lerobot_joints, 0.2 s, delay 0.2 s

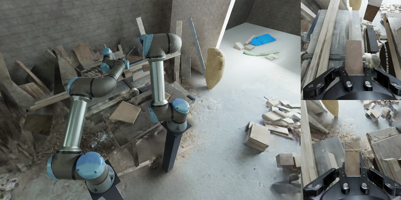R joints 62 -61 87 -119 -104 -97, 622 -556 173, -8 -23 -97, -93 36 -1, 47. L joints 47 -27 38 -116 -106 -134, 725 -274 125, 0 -37 -93, -100 1 0, 57. Camera -386 248 972, 56 -44 -71, -62 -79 0
{"right_j1.pos": 62.1, "right_j2.pos": -61.2, "right_j3.pos": 87.4, "right_j4.pos": -119.3, "right_j5.pos": -103.7, "right_j6.pos": -96.8, "right_grip.pos": 53, "left_j1.pos": 47.3, "left_j2.pos": -27.1, "left_j3.pos": 38.2, "left_j4.pos": -116.5, "left_j5.pos": -105.7, "left_j6.pos": -133.6, "left_grip.pos": 65}

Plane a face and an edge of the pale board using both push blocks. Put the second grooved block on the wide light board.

{"right_j1.pos": 54.1, "right_j2.pos": -74.7, "right_j3.pos": 105.5, "right_j4.pos": -120.4, "right_j5.pos": -101.8, "right_j6.pos": -77.5, "right_grip.pos": 8, "left_j1.pos": 44.7, "left_j2.pos": -46.3, "left_j3.pos": 67.2, "left_j4.pos": -127.2, "left_j5.pos": -105.4, "left_j6.pos": -136.8, "left_grip.pos": 20}
